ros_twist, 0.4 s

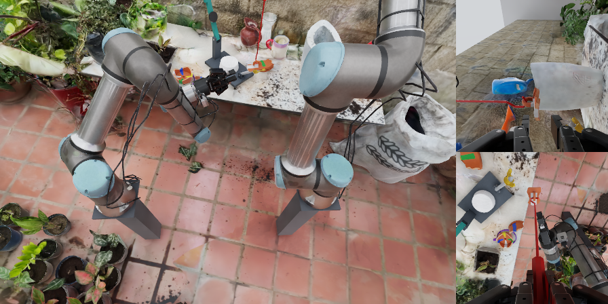R 483 -178 520, -7 56 -82, -100 -1 8, 17. L 436 -75 198, 31 -93 18, 1 -18 -98, 30. Camera -355 -7 947, 49 -4 -87, -4 -100 2

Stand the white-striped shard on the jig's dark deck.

right_twist: {linear: {x: 0.000, y: 0.000, z: 0.000}, angular: {x: 0.00, y: 0.00, z: 0.00}}
right_gripper: {position: 0.000}
left_twist: {linear: {x: 0.033, y: -0.070, z: 0.021}, angular: {x: 0.09, y: -0.01, z: -0.11}}
left_gripper: {position: 0.030}
